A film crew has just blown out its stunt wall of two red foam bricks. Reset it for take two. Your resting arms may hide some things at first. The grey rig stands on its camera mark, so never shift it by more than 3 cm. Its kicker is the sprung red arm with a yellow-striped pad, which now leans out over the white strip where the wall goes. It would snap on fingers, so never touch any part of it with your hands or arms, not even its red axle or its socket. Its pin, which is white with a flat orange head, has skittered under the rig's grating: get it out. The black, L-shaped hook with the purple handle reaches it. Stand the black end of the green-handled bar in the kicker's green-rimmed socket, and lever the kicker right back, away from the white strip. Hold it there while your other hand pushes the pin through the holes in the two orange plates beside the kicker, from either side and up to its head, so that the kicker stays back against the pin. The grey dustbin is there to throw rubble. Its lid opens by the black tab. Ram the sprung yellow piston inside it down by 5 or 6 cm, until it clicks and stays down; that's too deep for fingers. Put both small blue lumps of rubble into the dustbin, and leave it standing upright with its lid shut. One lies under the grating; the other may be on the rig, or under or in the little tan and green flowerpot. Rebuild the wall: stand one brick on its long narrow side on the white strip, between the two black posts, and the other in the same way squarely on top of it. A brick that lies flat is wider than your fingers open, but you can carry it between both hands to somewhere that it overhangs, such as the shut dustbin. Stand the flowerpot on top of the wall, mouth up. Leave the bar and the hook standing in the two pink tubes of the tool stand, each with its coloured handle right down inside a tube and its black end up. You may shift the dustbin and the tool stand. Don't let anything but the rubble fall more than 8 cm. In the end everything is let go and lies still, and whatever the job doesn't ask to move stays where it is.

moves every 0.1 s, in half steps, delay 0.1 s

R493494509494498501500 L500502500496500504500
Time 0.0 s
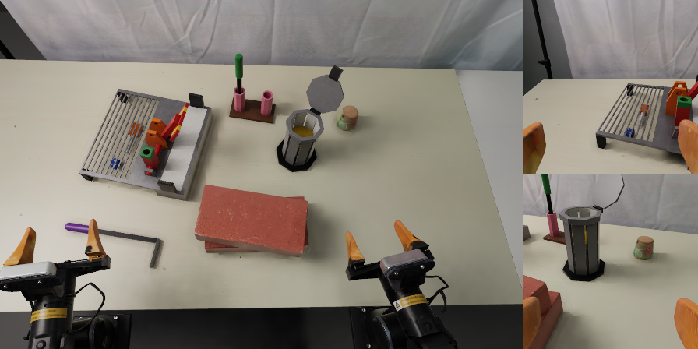C565 R564669300481527594598498520100 L419661298484512598599505515100

R488488519488496503500 L502502500491502509500
R474474541486494505492 L502504502485504515495
R463458560487494507492 L504502502482504518495
R473462549494494505500 L502498502487504515500
R471464553498494504493 L504498502487504515500
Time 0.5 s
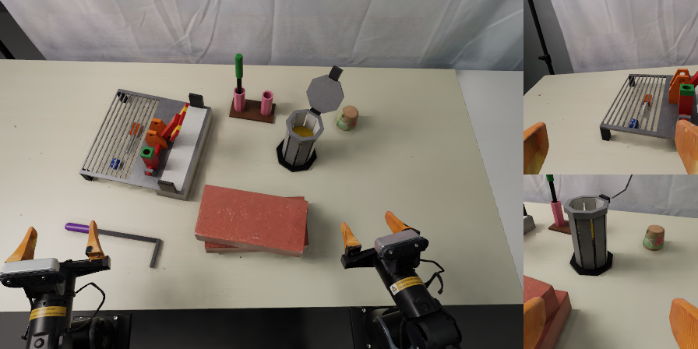C565 R560668305478538590597502523093 L419662298484518597598513514095

R466468562498494504494 L504500502485506515500
R462466568496494504500 L506498501483506516500
R459464574502494504494 L506500501483508516493
R457466578504496504494 L508500503482508518493
R455470579504496504500 L508502503482510518500
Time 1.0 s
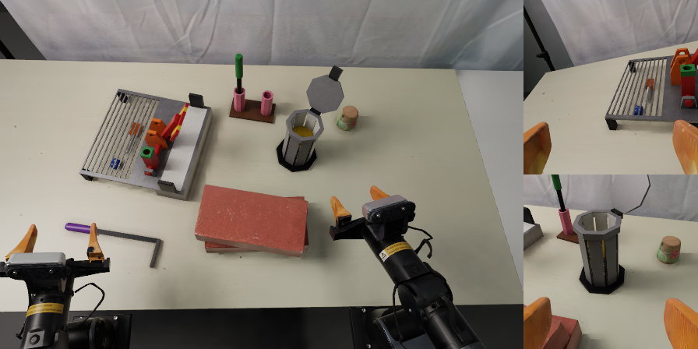C565 R553664317474541587596505526083 L419663298485527595596525509090

R453472581506496501494 L508500503480510520495
R451476579508496501495 L509502505480512520500
R451478579510498501500 L511502505480512520500
R451478579512500501494 L509504507480512520500
R451480579512500501495 L509504507478514520500
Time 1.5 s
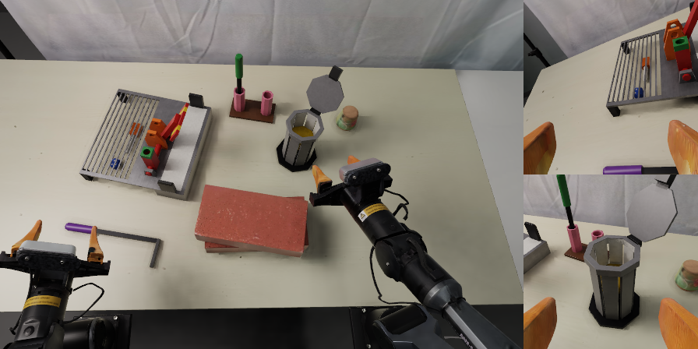C565 R543661333471541587596506529075 L420664298486538591592540497084

R451480577512500501500 L509504507478514520500
R449482577514500501495 L507504507480514518492
R445486576516500500495 L505504506480514520492
R447486575516502500500 L503504506480514522500
R447488573516502500495 L501504508478516522495
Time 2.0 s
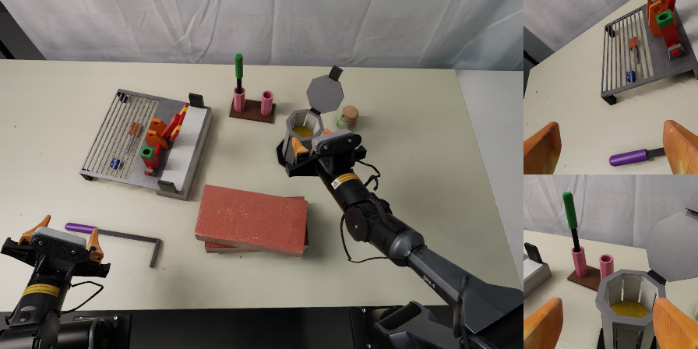C565 R532660348470535589595504530068 L421666299489550586585550483077

R445488574516502500495 L501506510478518522495
R445490572518502500500 L501506510480518520500
R442492570518504502494 L501508510480518518500
R442494568520506502495 L501508510479518516500
R444494566520506502500 L503510510481518516500
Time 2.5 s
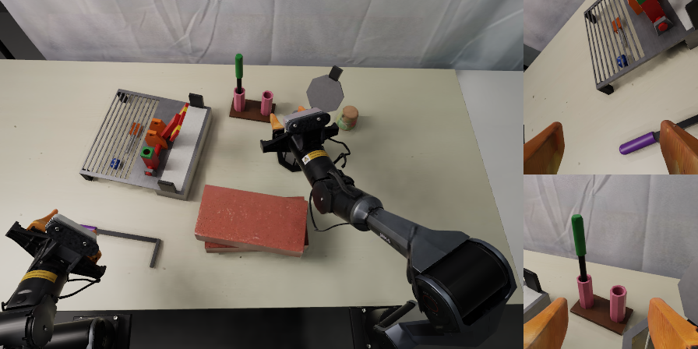C565 R519661362471527592595502530059 L421668300489561579573559465072

R444494566522508504494 L503510510481518516492
R442496566522508504494 L501512510479516516492
R442498564522508504500 L497512510479516516500
R444502562524510504500 L495514513478520520495
R442506562527512506500 L493518513476524522500
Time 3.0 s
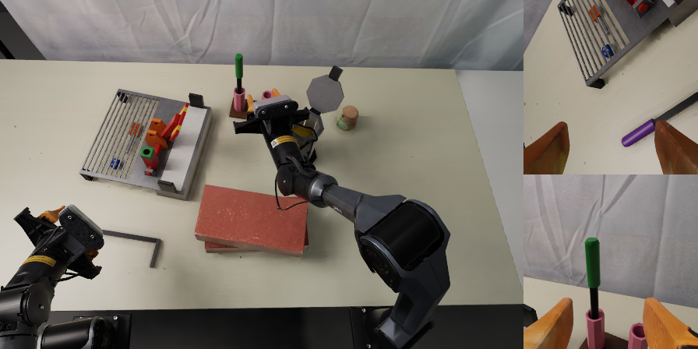C565 R506663376474514596597500526053 L420671302490570571561560448064

R458504546520510504500 L495514511482518518500
R471502535516510504494 L491516511480520518500
R477500530516510504494 L487520511476522520500
R486496521512508503500 L483528512472528525492
R493496511508506501500 L479532512470528525492
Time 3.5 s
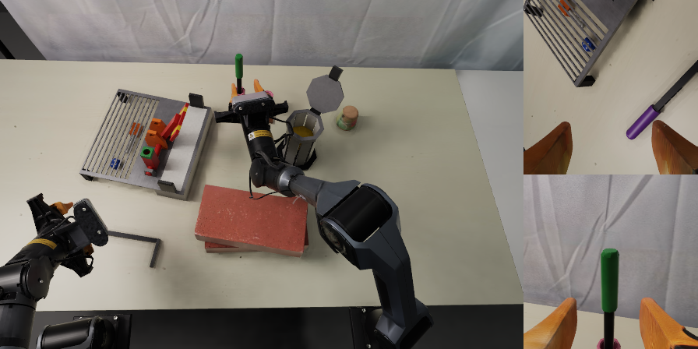C565 R497666384479503598598501521047 L418675304490579560543558431058

R500494504506504499500 L475536510468530523492
R500490504 L475538508468530523500
R500490504 L473540507468532521494
R500492504 L470542505468532521500
R502494502 L468544501470532519494
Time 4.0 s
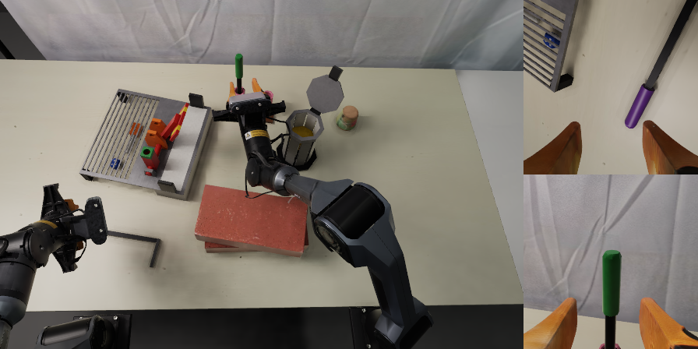C565 R497666385481501598598500519047 L413683305488589544518545413046

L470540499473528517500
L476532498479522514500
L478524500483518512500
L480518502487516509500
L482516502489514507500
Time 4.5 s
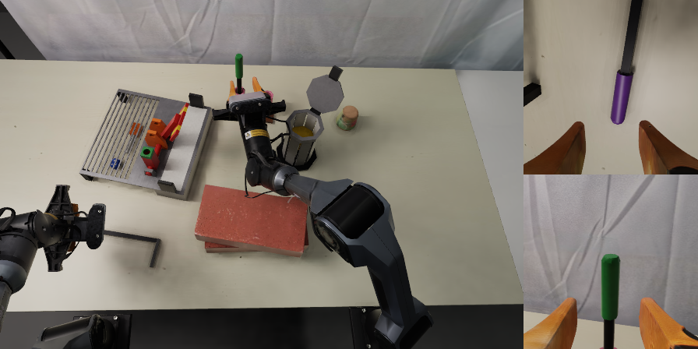C565 R497665385481499598598500519047 L408691304486595529499529404041

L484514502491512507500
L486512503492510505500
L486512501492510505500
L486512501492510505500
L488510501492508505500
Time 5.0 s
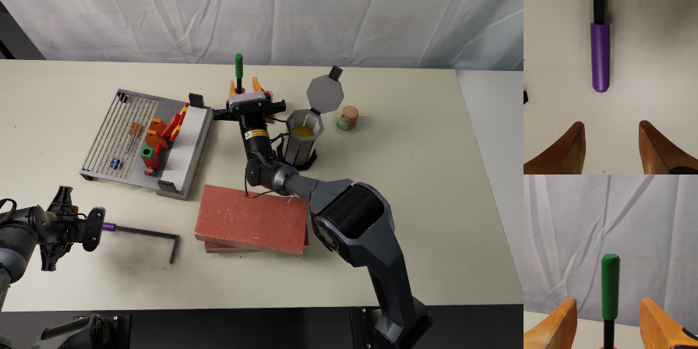C565 R497665385481499598598500519047 L406695303485596524491523403041

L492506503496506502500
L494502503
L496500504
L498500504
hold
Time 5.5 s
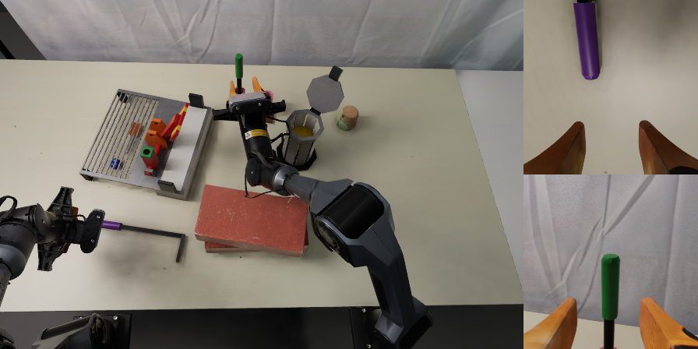C565 R497665385481499598598500519047 L405696303485596523486521403041

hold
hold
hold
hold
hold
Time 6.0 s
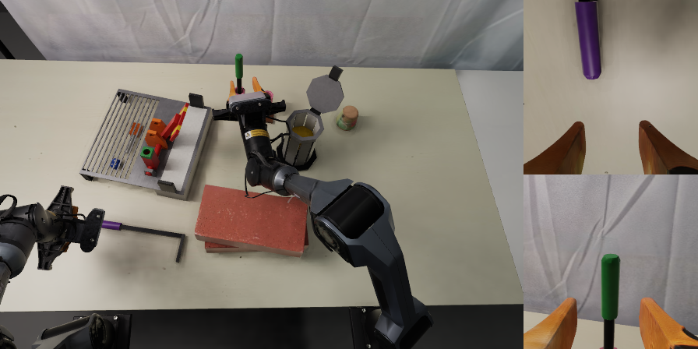C565 R497665385481499598598500519047 L405696303485596522486520403041

hold
R497498514 L521502506500498502500
R497498530 L541504510
R496498541 L560510514500496502500
R498502544498498500500 L566514516500494500500
R496506543 L553520513500494500500
R492506543 L539524510
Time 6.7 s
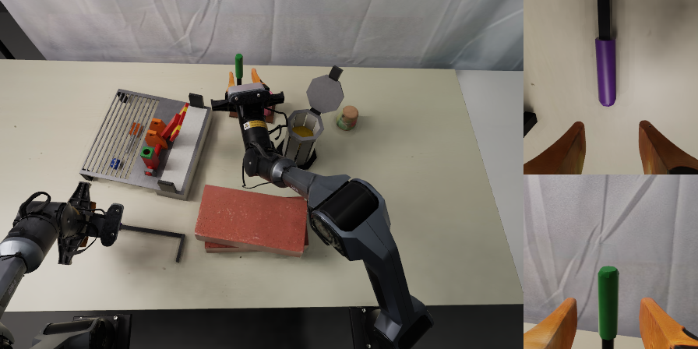C565 R496664392482498598598501518047 L414697307483596523488521403041

R490504539 L519534510
R489504537 L507544507
R494504525 L499546506
R497506512 L496542504
R498506504 L496536502
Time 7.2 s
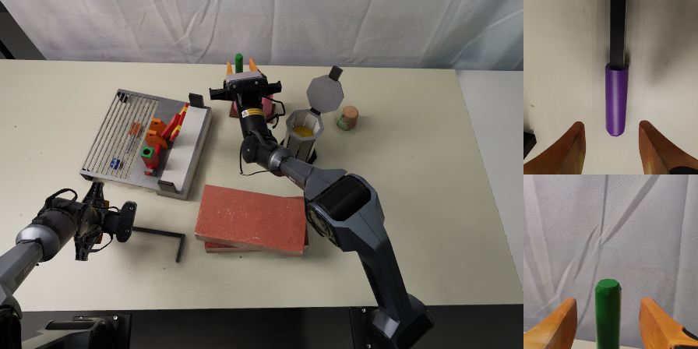C565 R495664398482498598598502518047 L417704310483596523490521403041

R498504504 L498526498
R498504502 L496520496
R498504502 L496520496
R500504502 L496520496
L496522496
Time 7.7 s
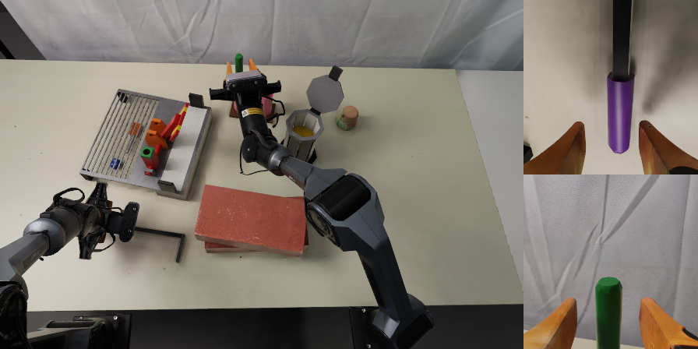C565 R495665399481499598598501519047 L416708311483596523489521403041

L495522494
L495518494
L497510492
L497506492
L497506490
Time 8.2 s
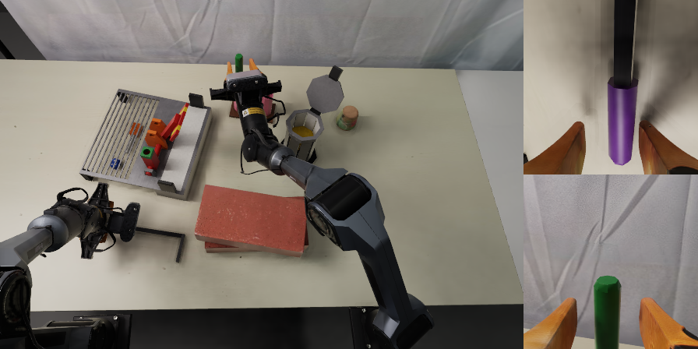C565 R495665399481499598598501519047 L416711312483596523489522403041

L499506490
L499504490
L499504492
L499502494
L499502494
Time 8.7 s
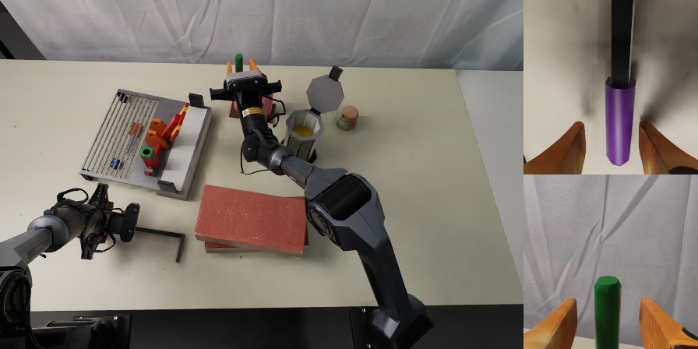C565 R495665399481499598598501519047 L416711312483596523489522403041

L499502494
L499502494
L499502494
L499502494
L499502494
L500502496
L500502496
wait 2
R500500500500500500460 L500502498500498500460
R500500500500500500460 L500502498500498500460
R500500500500500500469 L501498506502500500475
R500500500500500500483 L501496512504502500482
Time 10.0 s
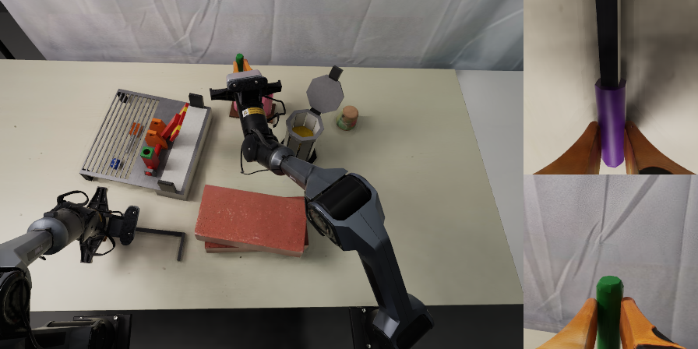C565 R495665399481499598598501519019 L415712309482596521491520402019

R500500500500500500483 L501496512504502500482
R500500500500500500483 L501496510504502500482
R500480500 L501476508
R500460500 L501454508
R502436498 L493428509506500499490
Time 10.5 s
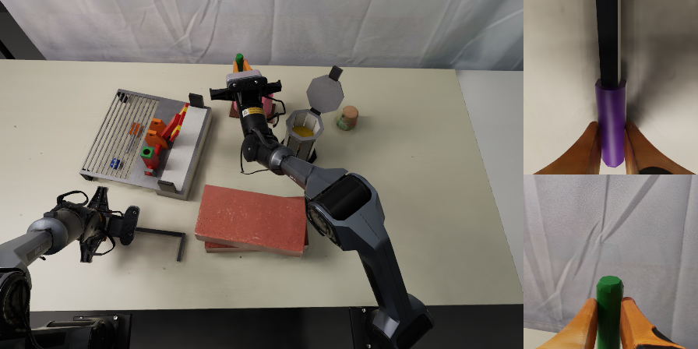C565 R494665399480500598598500520019 L416711310483596522489520403019

R504410498 L487412509510496499490
R506394499 L477410512514494497490
R508392499 L471414515516492496490
R510398497 L456412524516488498490
R512404497 L445410531516484500490
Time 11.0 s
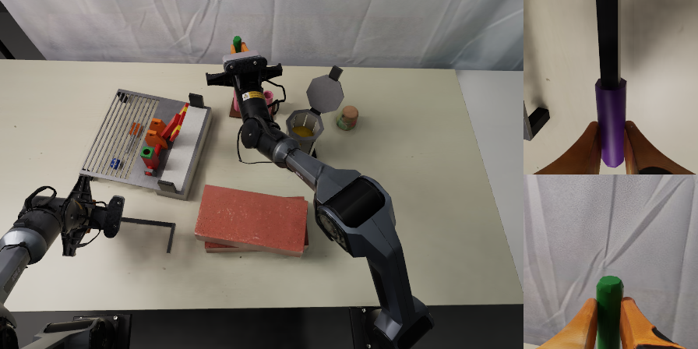C565 R494650399480500598598500520019 L411696312482594528491526404019

R513418493 L437418534514482501490
R515430489 L437428532512480501490
R517440486500500502490 L437434532510480501490
R513456489 L458456522506486499490
R519458484 L456464524504486500490
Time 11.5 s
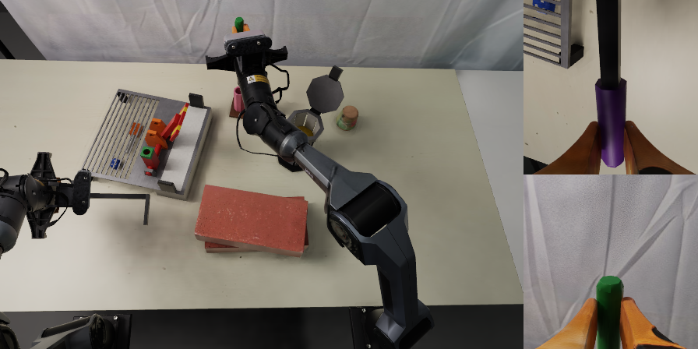C565 R495638398480500598598500520019 L399683318477592532501533406019

R522460480502500500490 L449464529502484500490
R528458473 L435458534502480500490
R522464480 L452466527502484500490
R530462473 L450472527502484500490
R539462464 L441474530500480500490
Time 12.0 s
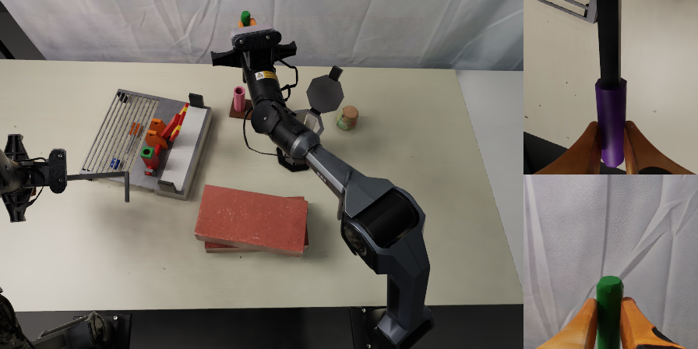C565 R498631394479500598598499521019 L387677324473591530511534407019

R550458457500498502490 L427472535500478502490
R537464468 L446476525500484502490
R541466464 L446482527500484500490
R548468455 L439488534500482500490
R557468448500500504490 L428488541500478500490
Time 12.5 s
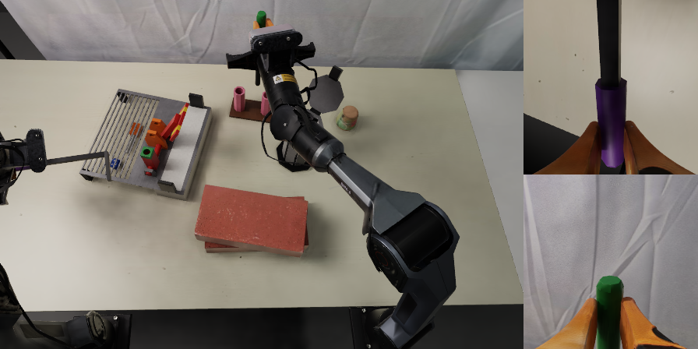C565 R507625387478500598598499522019 L375676331469592525521533408019

R565466444 L426496543498478500490
R569470441501502506490 L430502543498478498490
R567476443 L436506540498480498490
R565484444498502504490 L438514542498480498490
R567492441 L440520544498480498490
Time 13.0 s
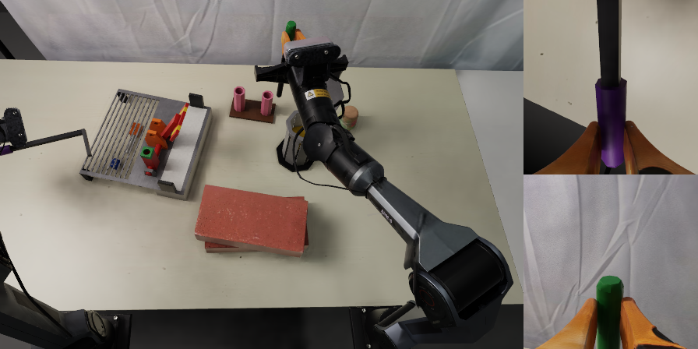C565 R520620376479500598598502521019 L361679340467593518534529411019

R557494448 L449518537498482498490
R546498457500502502490 L455526538498484498490
R537500464 L458532540498484498490
R530502473502502500490 L463528536500486498490
R524504482502502498490 L469536535500488496490
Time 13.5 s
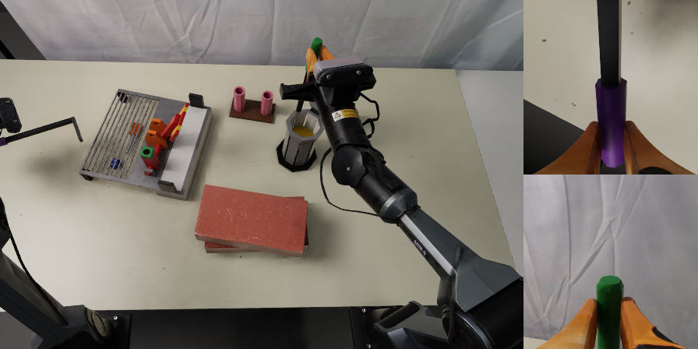C565 R530620367480502598598502520019 L351689349467594511543525414019

R519504486504502496490 L473540535500488496490
R515502489 L477538534500488496490
R511496491 L485536528500490496490
R510490495 L490528521500492498490
R510486497506502501490 L494520517502494498490
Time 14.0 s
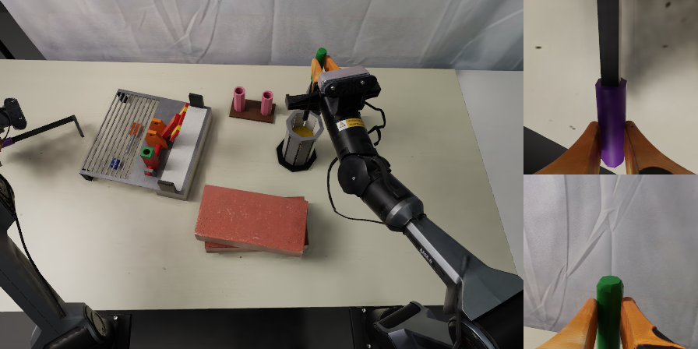C565 R532623365480503598598499520019 L346702355470595506549521416019

R510486497506502501490 L498512516
R510486497506502501490 L497502514
R508486495504502502490 L499496512
R506488497 L499494510
R504492498 L499494510
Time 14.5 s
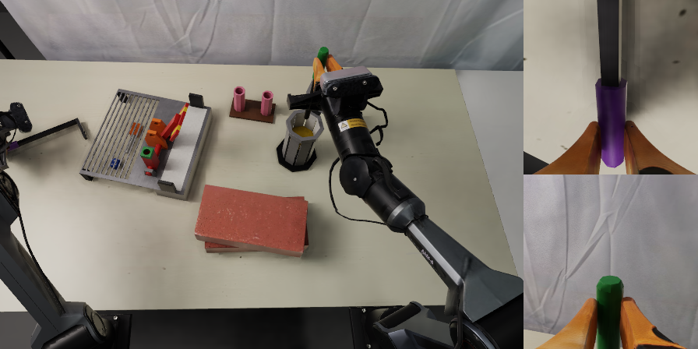C565 R533622364480502598598499520019 L345708356471596504551519416019

R504496500 L499498510
L499502508
L501500506
L501494506
L501488506
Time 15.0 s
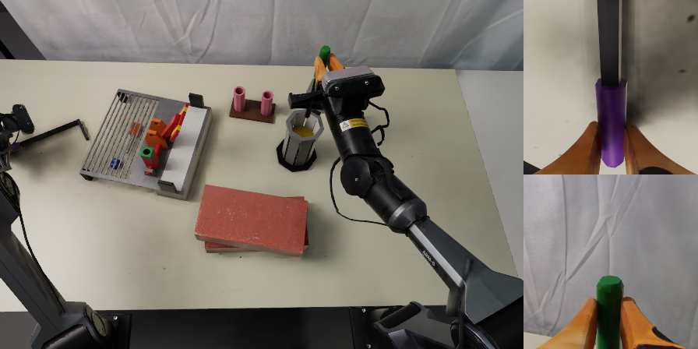C565 R533621364480501598598499520019 L345710356471596505551520416019

L499486506
L499486506
L499486506
L499486506
L500488504
L498488504
L498490504
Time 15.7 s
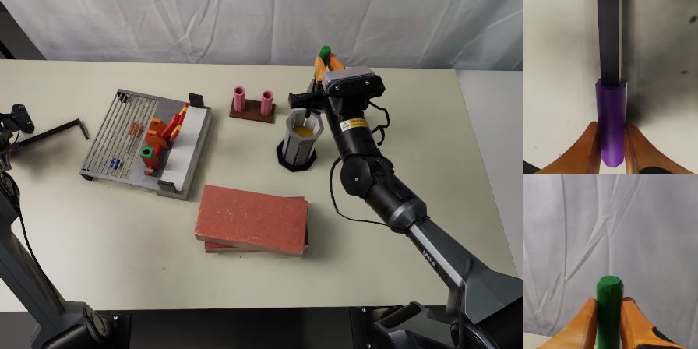C565 R533621364481501598598499519019 L345710357471596505552520417019

L498490502
L498490502
L498492502
L500496502
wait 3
R498518500
R498534500502500502490
R498550500
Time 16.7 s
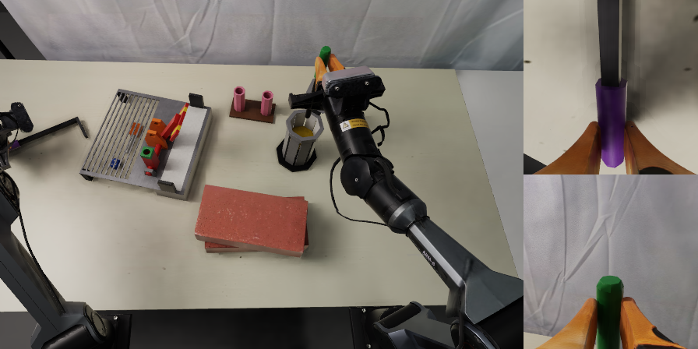C565 R534622364481501598598500519019 L345709357470595506552522417019

R494562503
R492570503
R490576503
R490576501
R490576501
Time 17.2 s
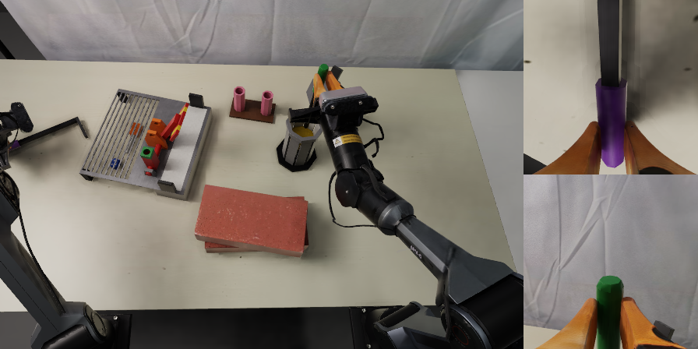C565 R535634364482500598598500518019 L345709357470595506552522417019

R488566499
R488560499
R488552499
R490550499
R490552497
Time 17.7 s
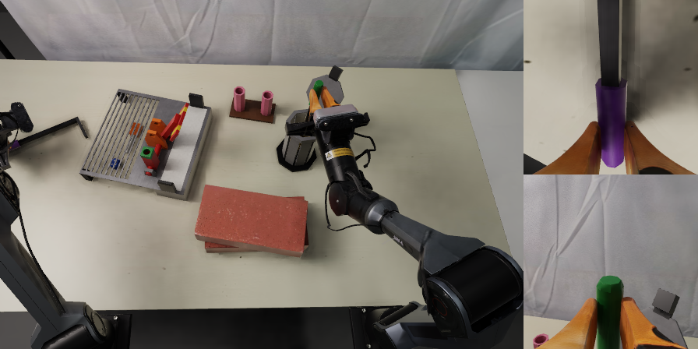C565 R535645365483498599599500517019 L345709357470595506552522417019

R488566497496496498490
R488560497494496497490
R488560497492496497490
R490562497490496497490
R489564495490496497490
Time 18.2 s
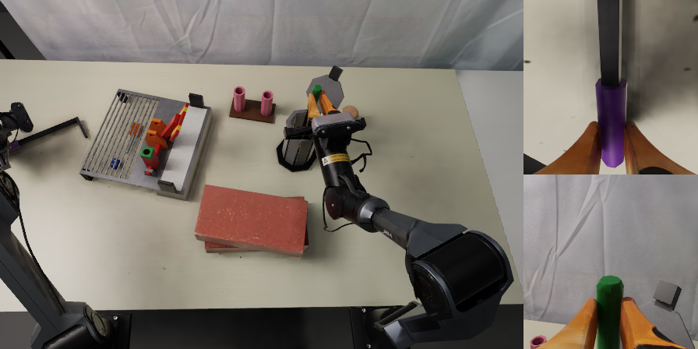C565 R535649365483494598599500517019 L345709357470595506552521417019

R489558495490494497490
R489558495487494495490
R487560495487496495490
R487562495488496497490
R490564497488496497490
